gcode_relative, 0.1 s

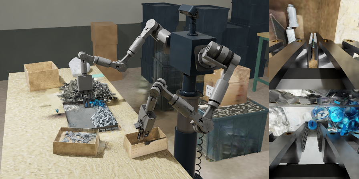R 569 -284 20, 1 9 -100, -100 0 0, 17. L 413 323 51, 5 -40 -91, 10 -91 41, 3. Camera 942 1674 845, -32 -88 -34, -94 35 0

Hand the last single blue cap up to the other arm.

T1 G91 G1 X0.0 Y0.0 Z0.0 A0.0 B0.0 C0.0 S11.6
T2 G91 G1 X-1.1 Y0.5 Z-5.7 A0.0 B0.0 C0.0 S0.0
